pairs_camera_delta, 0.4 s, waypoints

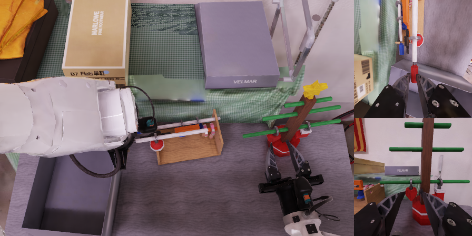R 247 78 949, -16 -88 44, 99 -14 7, 43. L -128 56 881, -3 24 97, 16 96 -24, 16. Camera 876, 0 -44 -90

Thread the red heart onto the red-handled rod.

R: position x=-5 y=-14 z=+7 rotation rx=+0.0 ry=-0.4 rz=-0.9 grip=+1 | L: position x=+0 y=-1 z=-1 rotation rx=+0.2 ry=+0.2 rz=-0.1 grip=-16
